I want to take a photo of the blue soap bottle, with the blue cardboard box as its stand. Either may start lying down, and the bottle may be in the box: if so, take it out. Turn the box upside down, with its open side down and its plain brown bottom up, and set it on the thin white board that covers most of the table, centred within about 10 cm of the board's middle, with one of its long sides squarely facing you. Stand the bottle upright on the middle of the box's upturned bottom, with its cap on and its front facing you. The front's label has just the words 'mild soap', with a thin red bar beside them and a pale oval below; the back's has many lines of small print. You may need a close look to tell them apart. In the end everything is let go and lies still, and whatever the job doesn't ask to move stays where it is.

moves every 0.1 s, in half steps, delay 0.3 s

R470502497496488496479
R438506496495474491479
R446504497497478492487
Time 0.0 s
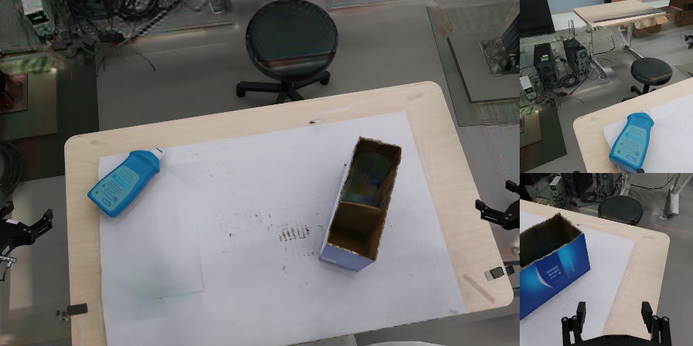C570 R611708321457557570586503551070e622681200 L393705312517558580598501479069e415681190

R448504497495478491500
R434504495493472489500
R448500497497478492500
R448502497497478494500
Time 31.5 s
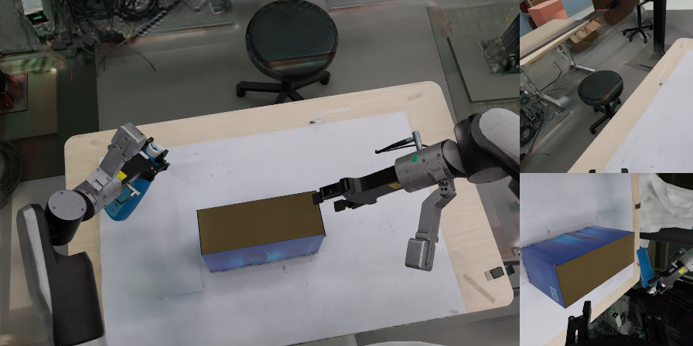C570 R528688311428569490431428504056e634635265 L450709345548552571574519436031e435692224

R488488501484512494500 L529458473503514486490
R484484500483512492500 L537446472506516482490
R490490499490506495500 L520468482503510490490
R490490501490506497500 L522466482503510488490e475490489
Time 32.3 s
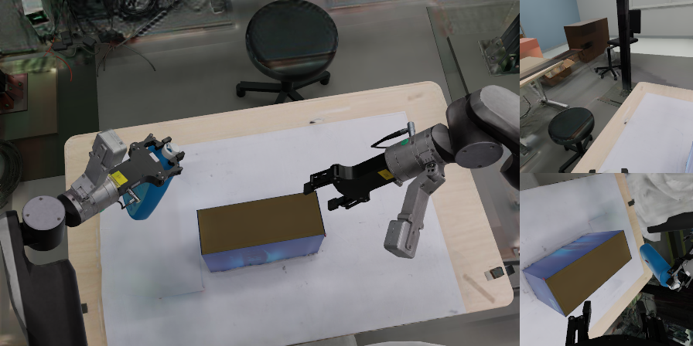C570 R524683312431571487429435527056e630632269 L461693338567537564566510425031e430691221

R488488497482510494500 L533452475504514484490e475488491
R486484501481512494500 L535450469504516484490
R488490499490506497500 L522468482503510490490
R490490499490506495500 L524464482505510488490e484490496
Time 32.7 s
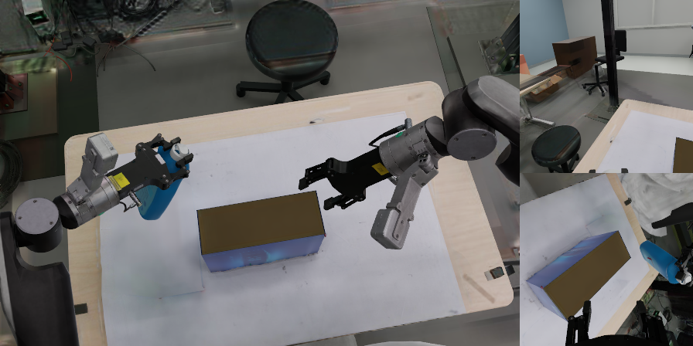C570 R522680312432572485429441539056e628631272 L468684333576528559560506420031e427689219

R488486499485510492500 L535452475506514482490e480488496
R484482500482512494500 L537448472506516484490
R488490499490506497500 L522468482503510490490
R490490499488508497500 L528472479503510488490
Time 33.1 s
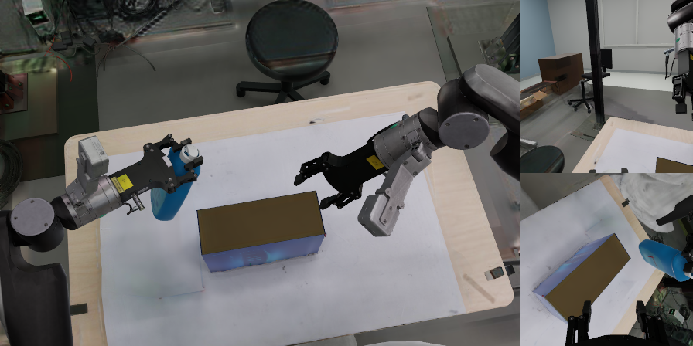C570 R520677312434573483430448550056e626629274 L474675328583518552553503415031e425688219

R486484499482512494500 L543466468506514482490e491496491
R484482500482512494500 L552464463506518481490e489496491
R484482500482512494500 L550482463504516484490
R486482501483512492500e483476512 L558484460504516482490
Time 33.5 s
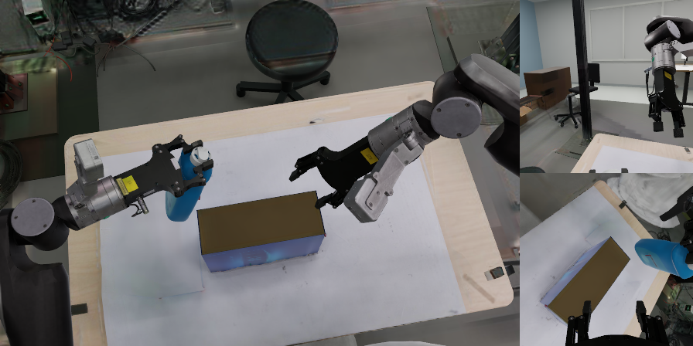C570 R518675312434573480433456561056e624628276 L481667323589506545545501411031e425688218

R484480500483512492500e481472512 L563486454504518480490
R490490499490506495500 L537490472503512486490e495498491
R488488499488508495500 L537498474504512484490e492496495
R486484499481512494500 L541506470506516484490
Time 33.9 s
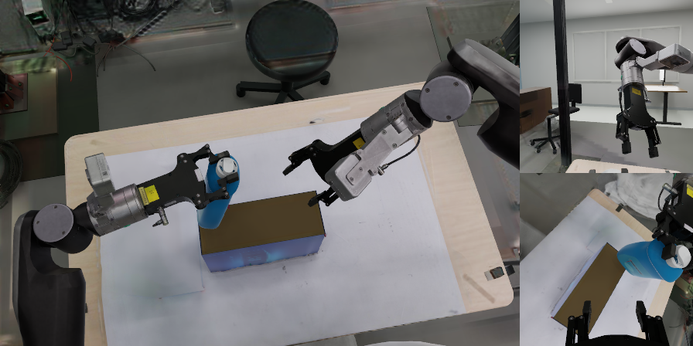C570 R515671313435573477438468572056e620625279 L492664315594495535535499406031e426689217

R486484499484510494500 L543504470504516482490
R486486499484512494500 L526514483504514482490
R486484499484512494500e483474508 L513526489504514482490e503498514
R488486499486508495500e483472506 L508528497502512484490e492492519
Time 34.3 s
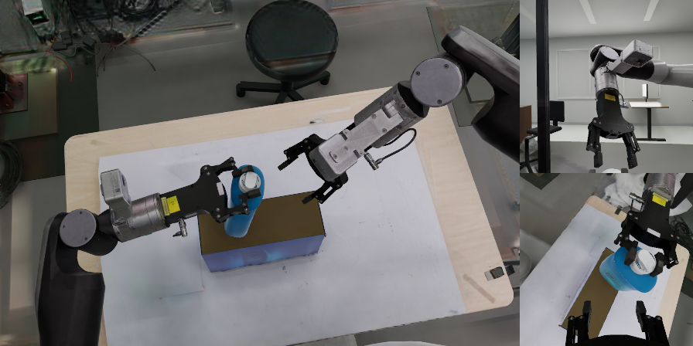C570 R513668313436572474443478579056e617622280 L500663310595483525525499403031e427690217

R492490501490506495500 L506526497501510490490
R494496499494504497500 L504512498501506494490
R494496499492504497500 L502508500e483488508
R492494497490506495500 L500508500e475484508
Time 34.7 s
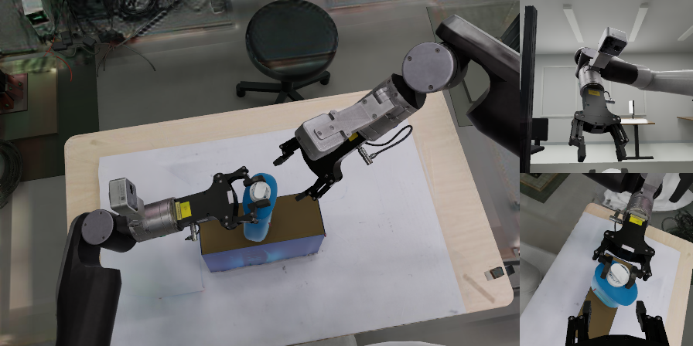C570 R511664313436571472449488585056e615619282 L502669308595473516517499401031e428690219

R492494497490506495500e488478503 L498516500
R492492497492504497500e488476501 L498510500
R494494501494506497500 L498510500
R492494499492506497500 L500512500e481486506
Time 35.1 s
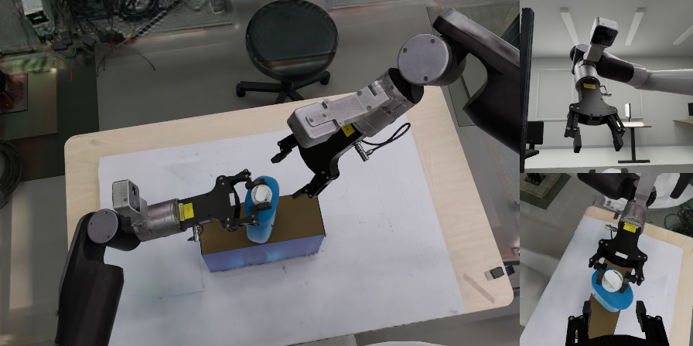C570 R510663313436571470453495588056e613617282 L502671308595471515516499401031e426688220

R494496499492504497500 L502510498e477482508
R496500498 L498506500
hold
R498502496
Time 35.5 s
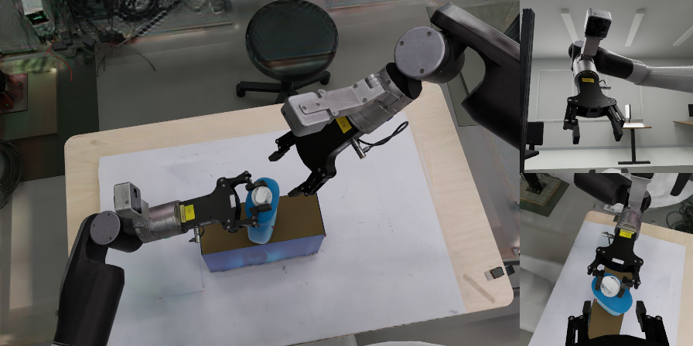C570 R509661313436570469456499590056e612615283 L502673308594471515516499401031e425687220

R498502496
R498502496
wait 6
L500500500500500500527
L500500500500500500527
L500500500500500500523
L500502500500500500507
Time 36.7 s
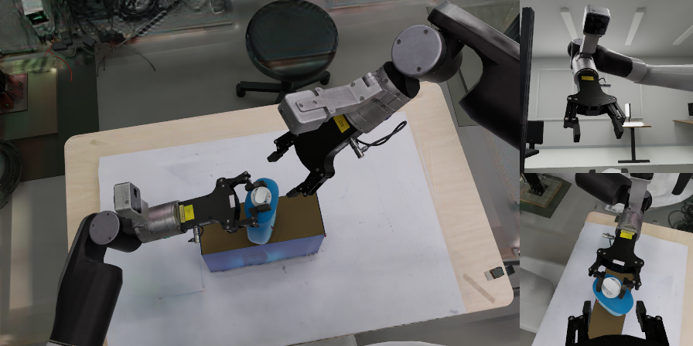C570 R509662313436570469456500590056e612615283 L502673308594471515516499401033e423686221

hold
hold
hold
hold
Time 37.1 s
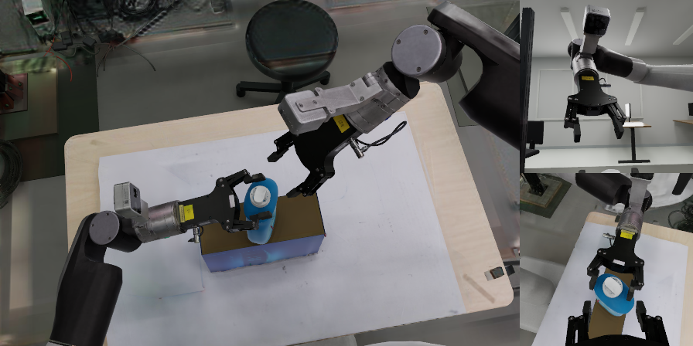C570 R509662313436570469456500590056e611615283 L502673308594471515516499401057e423686220

R491516493 L473500493
R479530486 L443502488
R481528486 L446506495500496502500
R481526488 L446510493500492502500e462476478
R479528488 L437510486500492500500e457470470
R481528486 L437516486498492502500
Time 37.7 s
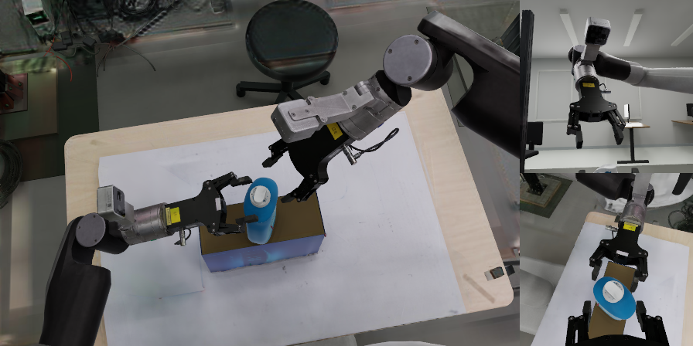C570 R506665311436570468456500590056e611616284 L494673307594471516516500401057e419684218

R485522490 L439516486498492502500
R487518493 L433514485498490502500
R489516493 L433514485498488502500
R490514495e492492503 L441514484500490500500e471470471
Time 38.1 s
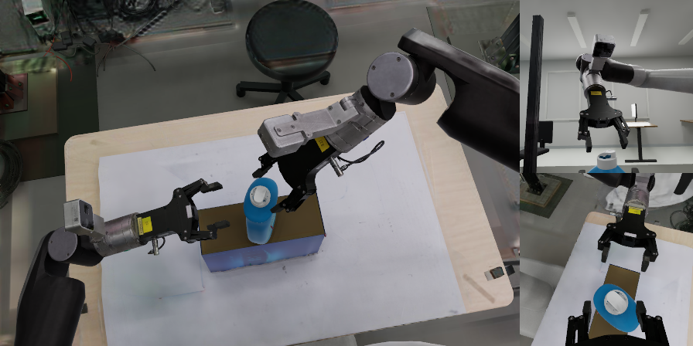C570 R502670309436570469456500590056e609617285 L482674304593471521522500402057e413680213

R492510497e492492501 L451512487500492500500e472470479
R494506499 L461514490498494502500
R494504499 L469510491498496502500
R496506500 L475508493498496502500
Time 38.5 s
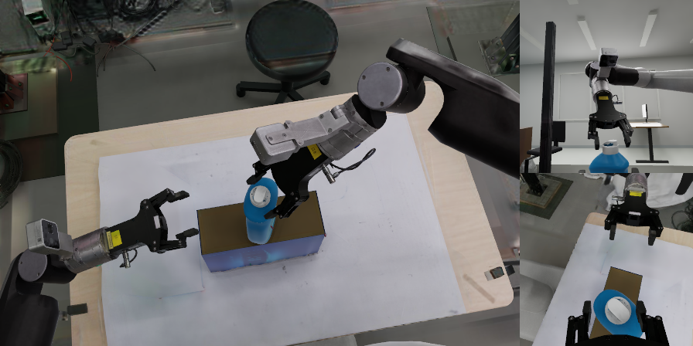C570 R500673307436570468456501590056e608618285 L469676301591470528529500404057e409676207

R498506500 L478506496
R498504500 L484506496500496500500
R498502500500500500460 L490502497e488484499
R498502500502500500460 Le490486501
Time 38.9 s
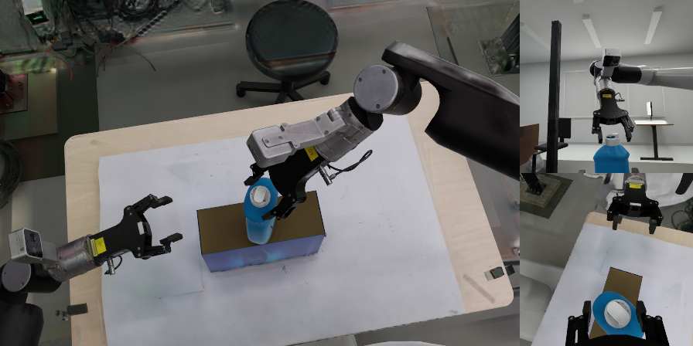C570 R499673307436570468456500590056e608617286 L464677300591471530531500405057e406673205

R500502500502500500460
R500502502500500500469
R502502504500500500469
R502502502500500500469
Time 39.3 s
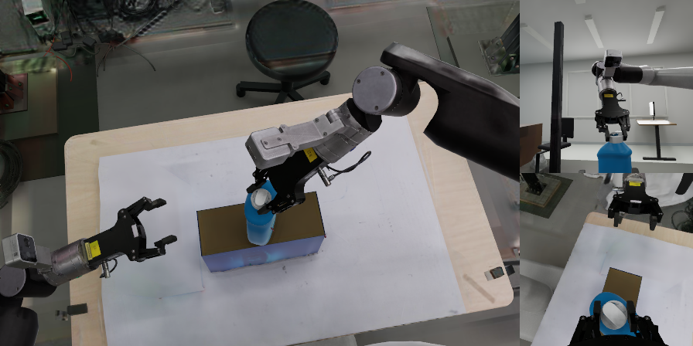C570 R499674307436570468455500590032e607617286 L463678299590471531533500406057e405671204

R500496502
R500492502
R500488502
R500484504
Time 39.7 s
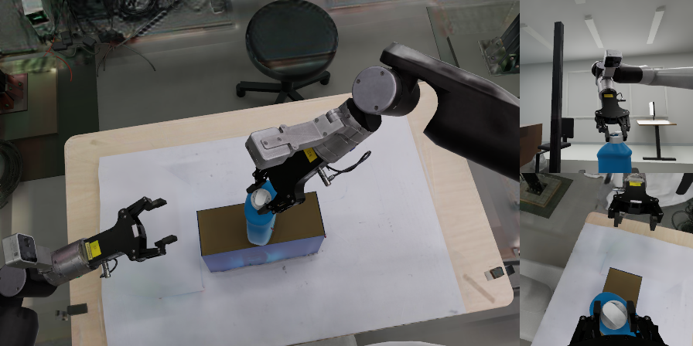C570 R499674307437571468455500589032e607617286 L463678299590471531533500406057e405671204

R498482504 Le491486507
R498486504 Le489484509
R498490504
R498492502
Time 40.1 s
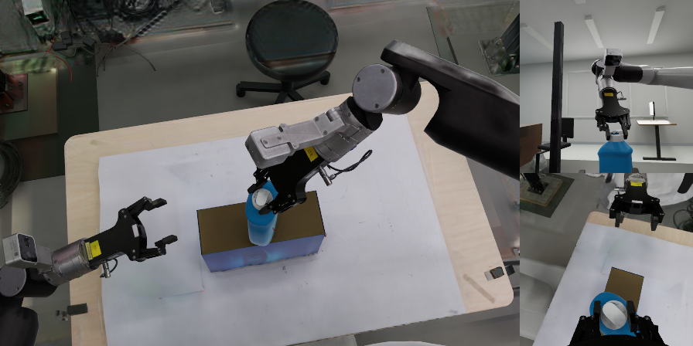C570 R499672307437571468455501589032e607617286 L463678299590471532533500406057e405671204

R498492504
R498494504
R498494502
R498494502
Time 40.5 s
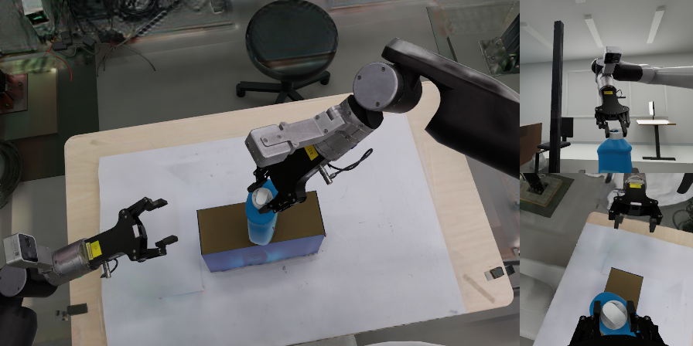C570 R499671307437571468455501589032e609616285 L463678299591471531533500405057e404669205

R498494502
R498494504
R498494504
R498494502
R498494502
R498494504
R500496504
R500496502
R498496502
R498496502
R500496504
R500496502
R500496502
R497496506502518500490
R497496508502534500490
R500494504502538502490
R500494504502538502490
R500494504500538502490
R500496504500538502490
R500498504502538500490e525530488
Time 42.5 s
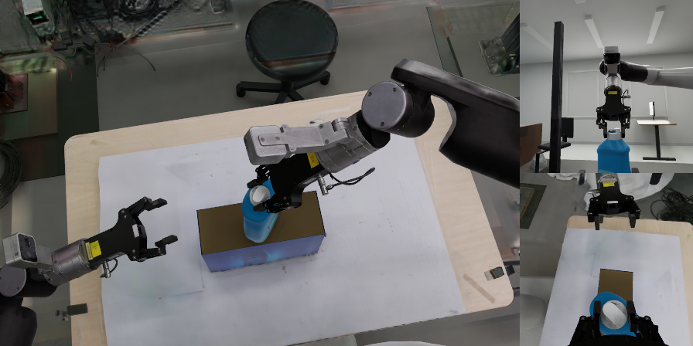C570 R498672308431571487481500598032e614618282 L463678299591471531533500405057e404669205

R500498504502538500490e519534492
R498498502500538502490
R500500502500538502490
R500498504502538502490
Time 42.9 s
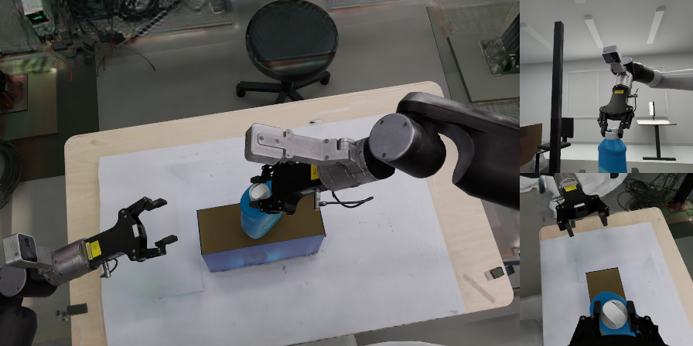C570 R498671310431571511514499599032e619621279 L463678299591471531533500405057e404669205

R500498504502538500490
R496496504502538500490
R494496499502536500490
R494496501502536500490e470508521
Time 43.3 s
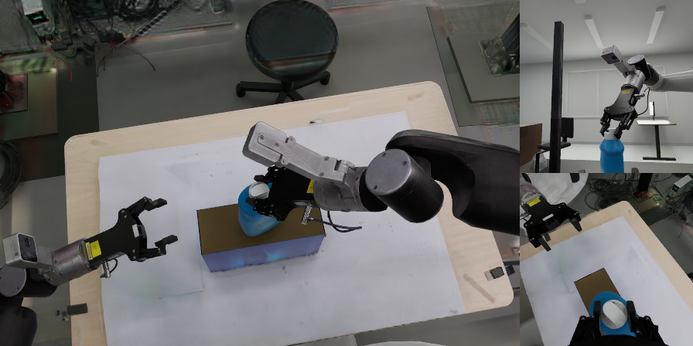C570 R499672311436571528540499592032e619624280 L463678299591471531533500405057e404669205

R496496504502536500490e463512524
R492504497500520502490
R492508495
R498510502
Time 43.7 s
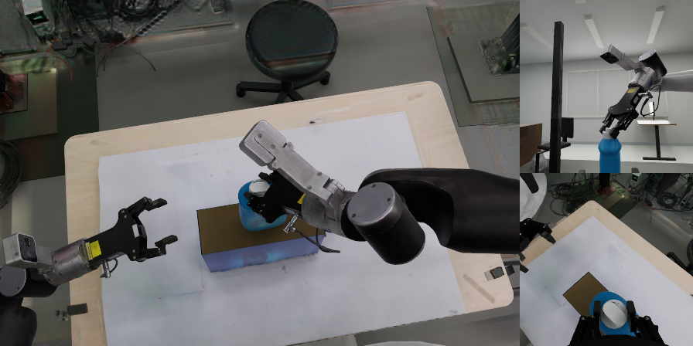C570 R499671312447571546564499576032e614624283 L463678299591471531533500405057e404669205

R500510502
R500510502
R500506502
R500504502
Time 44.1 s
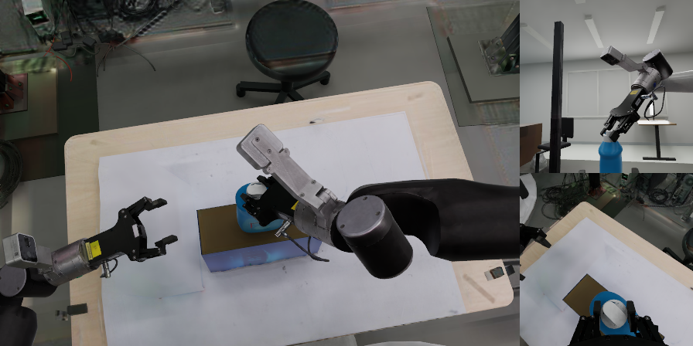C570 R498673311447571547566499575032e612626284 L463678299591471531533500405057e404669205

hold
hold
hold
hold
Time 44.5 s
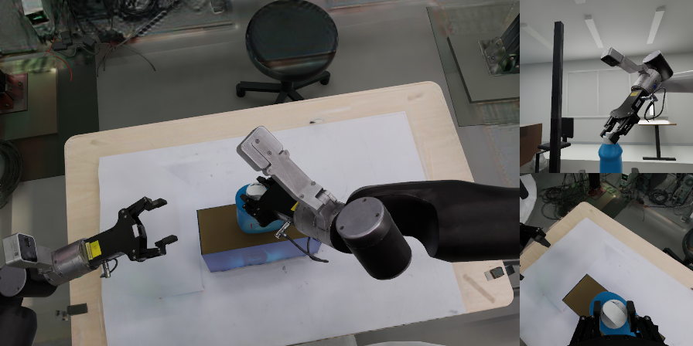C570 R497674312447571547566499575032e612626284 L463678299591471531533500405057e404669205

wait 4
R502502500500500500526
R502502500500500500526
R500500498500500500522
R500496500502500500505
R500496500
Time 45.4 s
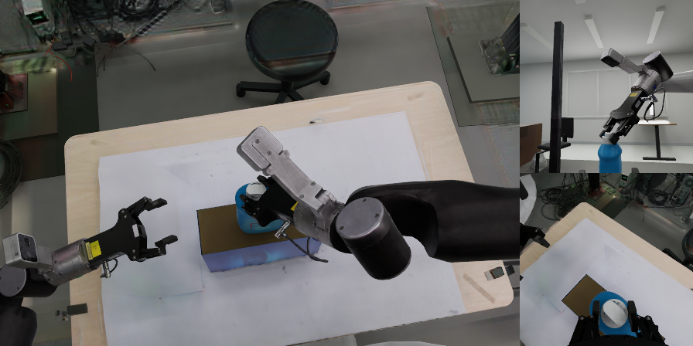C570 R498675312447571547566499575052e612626284 L463678299591471531533500405057e404669205

R500494502
R500494502
R513466493500498502500
R528440485502496502500
R547438497506490505500
R562456504505484507500
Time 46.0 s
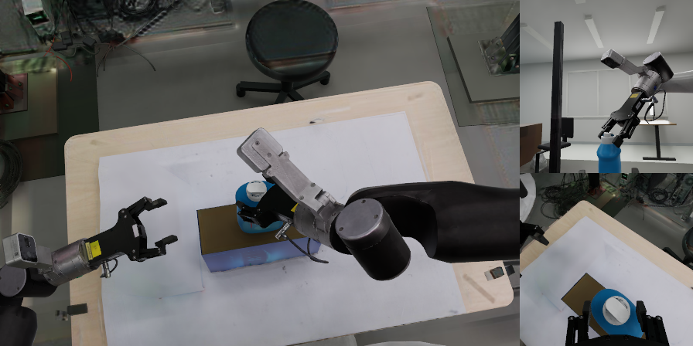C570 R500672310447572545565499576057e616626281 L463678299591471531533500405057e404669205

R553474511504490504500
R555486514504488504500e558528444
R561492510503480506500e563532430
R569498515501486506500
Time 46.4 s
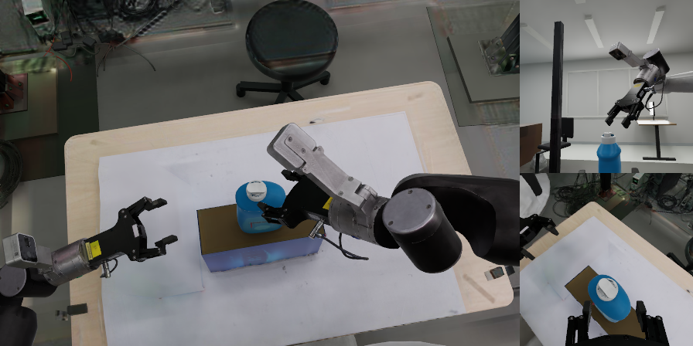C570 R508666310442569542558499582057e626626273 L463678299591471531533500405057e404669205

R547496515502494502500
R537494512502494502500
R535492510504490504500
R537494512504492502500
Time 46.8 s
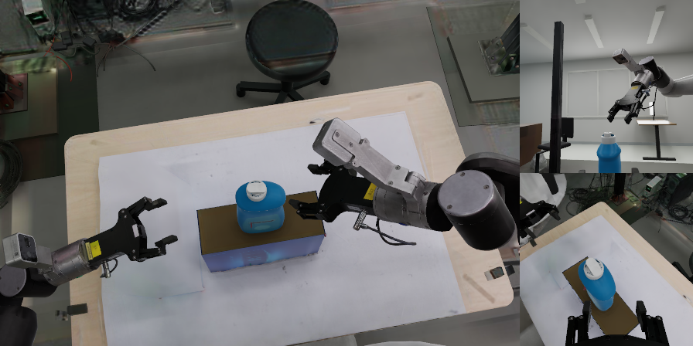C570 R519666311435567535547500588057e636630262 L463678299591471531533500405057e404669205

R529494509502494502500
R523494508502496502500
R519496508502498502500
R516496506502498502500
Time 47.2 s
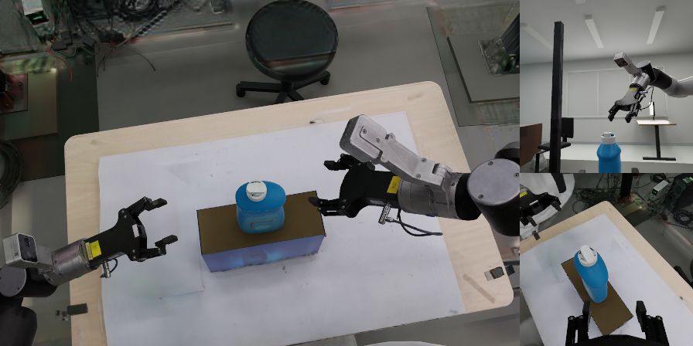C570 R525665312431566531540499592057e640630255 L463678299591471531533500405057e404669205

R514496505502498502500
R514494505502498502500
R514494505502496500500
R514494505
